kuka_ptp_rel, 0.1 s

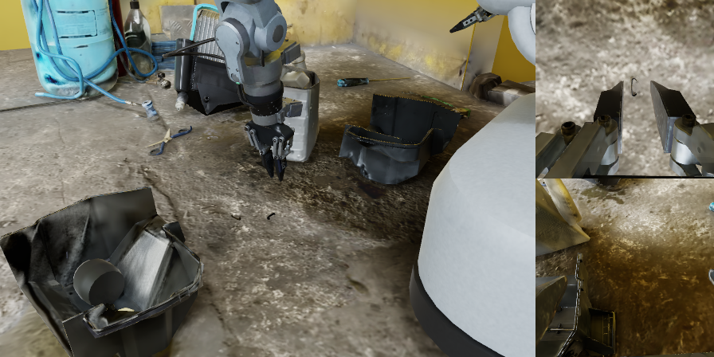R joints -129 58 68 112 39 -7 -25, 260 -460 287, 79 13 -61, 15 -99 -2, 101. L joints -19 -66 115 -88 -63 19 7, 356 102 90, 1 -21 -98, -100 -2 0, 20. Camera -142 735 527, 55 -68 -48, -77 -64 0

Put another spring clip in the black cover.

L: PTP_REL {A1 0.26, A2 0.00, A3 0.12, A4 0.45, A5 0.16, A6 -0.33, A7 0.14}
L: GRIP(21.0)
